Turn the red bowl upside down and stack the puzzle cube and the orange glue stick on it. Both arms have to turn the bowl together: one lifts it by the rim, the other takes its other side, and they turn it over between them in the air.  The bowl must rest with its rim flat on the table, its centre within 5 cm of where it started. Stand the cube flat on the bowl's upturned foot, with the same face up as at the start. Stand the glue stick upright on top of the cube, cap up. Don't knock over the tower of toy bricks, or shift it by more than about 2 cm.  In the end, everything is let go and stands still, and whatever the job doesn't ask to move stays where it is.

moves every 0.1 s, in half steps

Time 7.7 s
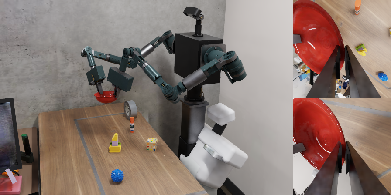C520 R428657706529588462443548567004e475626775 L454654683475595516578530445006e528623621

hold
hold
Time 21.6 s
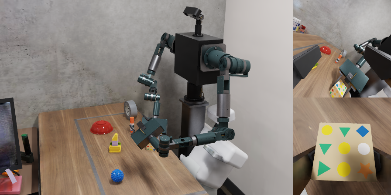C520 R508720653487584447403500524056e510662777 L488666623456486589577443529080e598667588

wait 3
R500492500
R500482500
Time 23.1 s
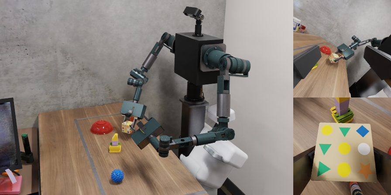C520 R468705684472584453414500551056e494662803 L488666623456486589577443529080e598667588

R402484577500520500490
R401484579502520501490e487498548
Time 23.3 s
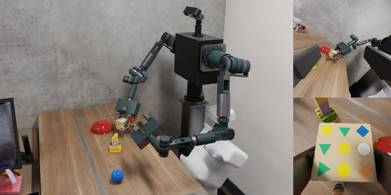C520 R457703693469584455418500558056e491661808 L488666623456486589577443529080e598667588

R401484579502520501490e490498545
R404484576500522500490
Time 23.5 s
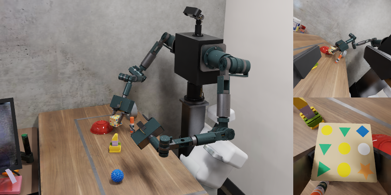C520 R447702701465584458423500564056e490661813 L488666623456486589577443529080e598667588

R402484577500522500490
R402486577500520500490
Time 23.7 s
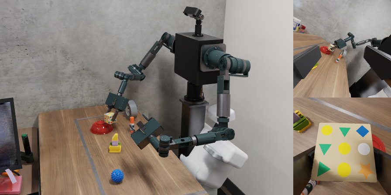C520 R437700709463584461428500569056e488659817 L488666623456486589577443529080e598667588

R411500570499518502490
R422514561499516502490
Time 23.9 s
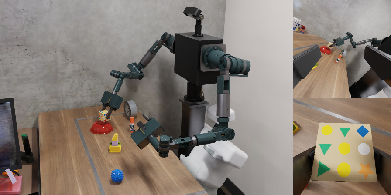C520 R428700715459584463433500574056e487658821 L488666623456486589577443529080e598667588

R454522539500510500490
R478522520
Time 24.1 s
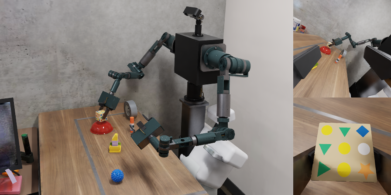C520 R423703719458584465435500576056e487658823 L488666623456486589577443529080e598667588

R493514506
R499504502e507508494
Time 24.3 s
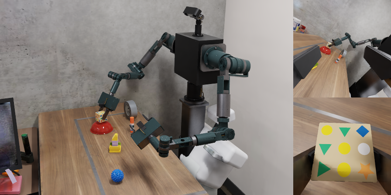C520 R423704720459584465435500576056e487659823 L488666623456486589577443529080e598667588

Re507506494
hold
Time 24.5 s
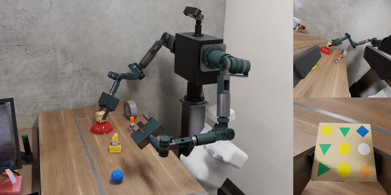C520 R423704720459584465435500576055e488659823 L488666623456486589577443529080e598667588

hold
hold
R500504500
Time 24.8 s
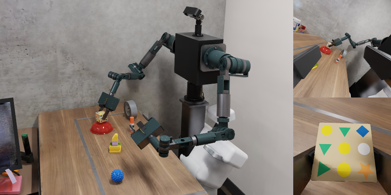C520 R423704720459584464435500576055e488659823 L488666623456486589577443529080e598667588

R500508500
R501514498
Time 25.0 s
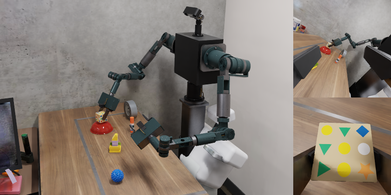C520 R423705719458584464435500576055e488659823 L488666623456486589577443529080e598667588

R503520499
R503518499
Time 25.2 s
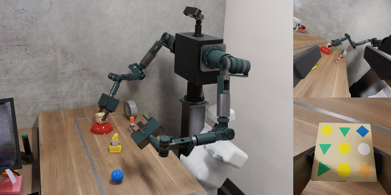C520 R423706719458584464435500576055e489660823 L488666623456486589577443529080e598667588

R502512501
R500506500
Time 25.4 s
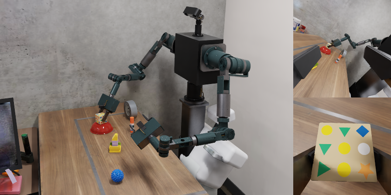C520 R423707719458583464435500576055e489660823 L488666623456486589577443529080e598667588

hold
hold
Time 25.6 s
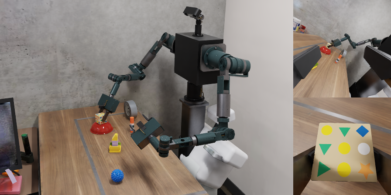C520 R423707719458583464435500576055e489660823 L488666623456486589577443529080e598667588

hold
R501502503500502500525
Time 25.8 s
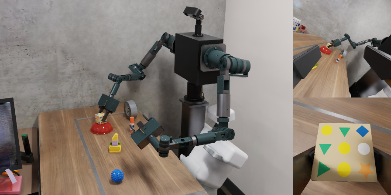C520 R423707719458583464435500576059e489660823 L488666623456486589577443529080e598667588

R502500501500502500525
R502502501501500498517
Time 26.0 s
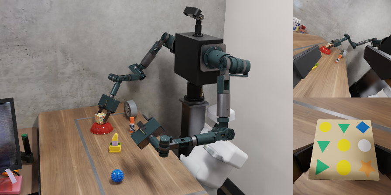C520 R423708719458584464436500577079e489660823 L488666623456486589577443529080e598667588

hold
hold
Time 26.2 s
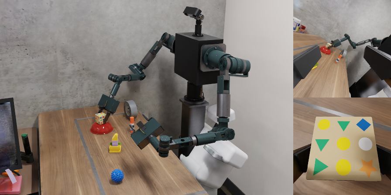C520 R423708719459584465436500576079e489660823 L488666623456486589577443529080e598667588

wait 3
R504484501
R507472505
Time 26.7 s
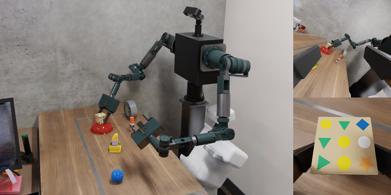C520 R424707720459584465435500576079e489660823 L488666623456486589577443529080e598667588

R517446506503496499484
R530426507505494498484
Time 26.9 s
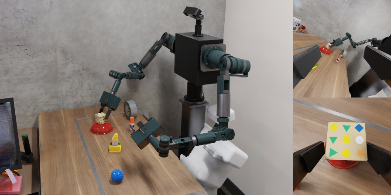C520 R427701721461585466434500575068e487658823 L488666623456486589577443529080e598667588

R556412493515482495494
R581410483523470489500
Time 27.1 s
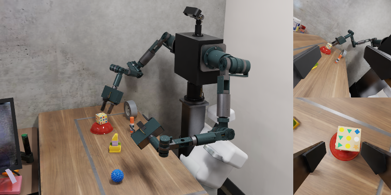C520 R434691720466589469429497570065e483655820 L488666623456486589577443529080e598667588

R598424470527460484500
R608444467530458483500
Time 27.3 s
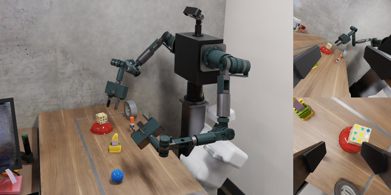C520 R445685718477594475418495558065e479650813 L488666623456486589577443529080e598667588

R610474466530456483500e490476411
R612496467530456481500e504484408
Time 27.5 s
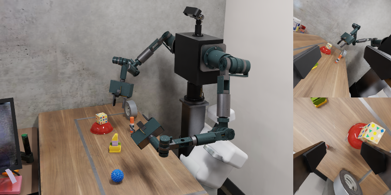C520 R457683714487598483410495543064e478648804 L488666623456486589577443529080e598667588

R610522468530460481500
R601536469529462485500
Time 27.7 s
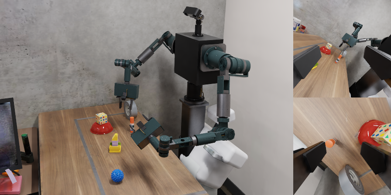C520 R468686711495600493404497529064e480647796 L488666623456486589577443529080e598667588

R571536481519474488500
R543528486511484493500
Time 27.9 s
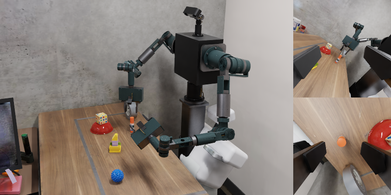C520 R475690709499600499402499520064e481646791 L488666623456486589577443529080e598667588

R519516494505492498500
R507504498
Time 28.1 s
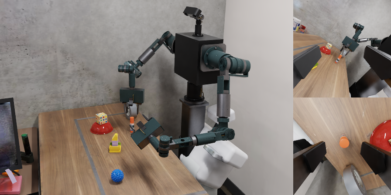C520 R477691709499600501402499518064e482646789 L488666623456486589577443529080e598667588

hold
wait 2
R500508500
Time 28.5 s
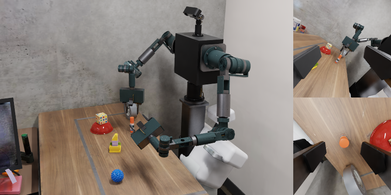C520 R477691709499600500402499517064e482646790 L488666623456486589577443529080e598667588

R497518501
R497538501
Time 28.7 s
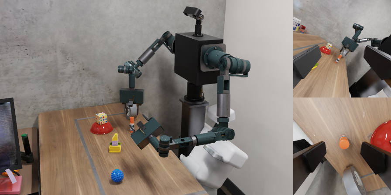C520 R476693709500600500402500517064e482647790 L488666623456486589577443529080e598667588

R497556501499500497500
R499562504
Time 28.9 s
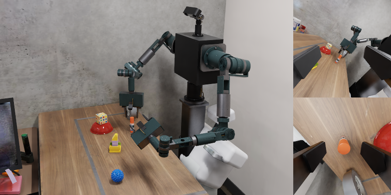C520 R476699709500600499402501517064e484649792 L488666623456486589577443529080e598667588

R501564504
R501554503
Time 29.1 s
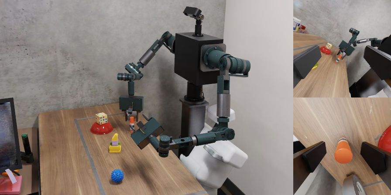C520 R476706709501600499402501518064e485651793 L488666623456486589577443529080e598667588

R501546503
R502530501
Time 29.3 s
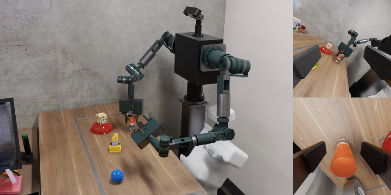C520 R476710709501600499402501518064e486652793 L488666623456486589577443529080e598667588

R502518501
R500508500502500501460
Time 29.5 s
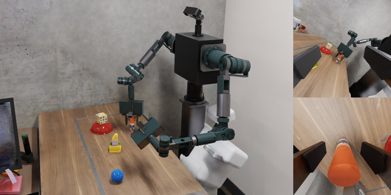C520 R476711709501600499402501518054e486653793 L488666623456486589577443529080e598667588

R501504503502500501460
R502500501500500500466
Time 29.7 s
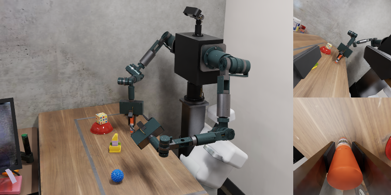C520 R476712709501600500402501518027e486653793 L488666623456486589577443529080e598667588

R500500500500500500481
R500500500500500500485
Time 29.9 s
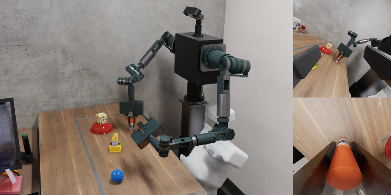C520 R476712709500600500402500518025e486653793 L488666623456486589577443529080e598667588

R500500500500500500485
R500500500500500500485
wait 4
R498492499
R497484501
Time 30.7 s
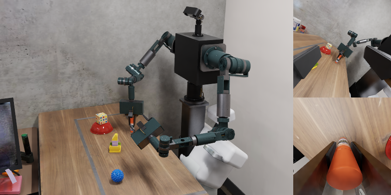C520 R476711709501600500402500517025e486652793 L488666623456486589577443529080e598667588

R477452504
R455420507
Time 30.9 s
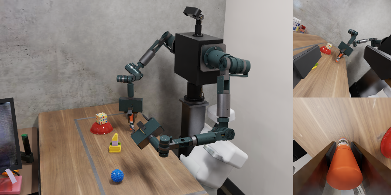C520 R474705710501600501401501517025e484650793 L488666623456486589577443529080e598667588

R423404512
R404402518
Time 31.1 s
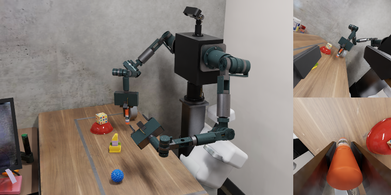C520 R465695712501600501401501517025e479645793 L488666623456486589577443529080e598667588

R392420520
R391440520
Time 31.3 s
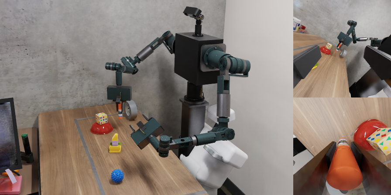C520 R454688714500600501401500517025e475639793 L488666623456486589577443529080e598667588

R392452522
R392456520e476454491
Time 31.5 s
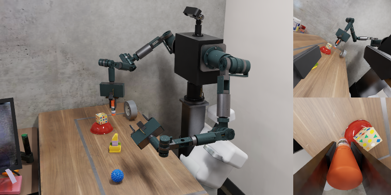C520 R442683716500600501401500517025e472634793 L488666623456486589577443529080e598667588

R399472519e483462489
R408488518
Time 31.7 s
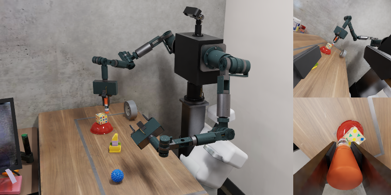C520 R432681718500600501401500517025e470630792 L488666623456486589577443529080e598667588

R438500513
R461506507
